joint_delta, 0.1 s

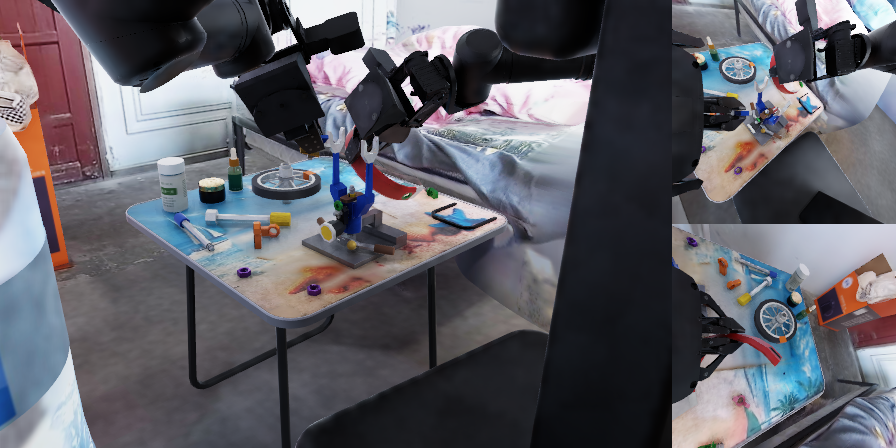R joints -14 -38 50 -106 -86 18 -51, 451 -100 119, 62 17 -76, -5 -96 -26, 7. L joints -23 61 -53 -127 -14 11 -56, 339 94 209, 10 -56 -82, -75 50 -43, 8. Camera -349 657 461, 69 -61 -40, -66 -75 0

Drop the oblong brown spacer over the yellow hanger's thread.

R509482512484537490536493 L498495507510511473514492
